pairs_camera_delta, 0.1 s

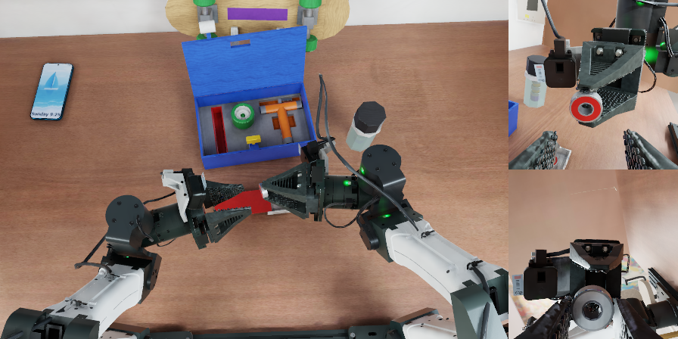R 28 35 728, -99 -3 13, 9 58 81, 25. L -26 53 723, 95 -28 10, 29 76 -58, 44. Camera 891, -1 -37 -93

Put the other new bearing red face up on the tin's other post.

R: position x=+0 y=+3 z=-2 rotation rx=+0.1 ry=-0.2 rz=-0.3 grip=-25 | L: position x=+0 y=+0 z=+0 rotation rx=-0.1 ry=+0.0 rz=+0.0 grip=+1
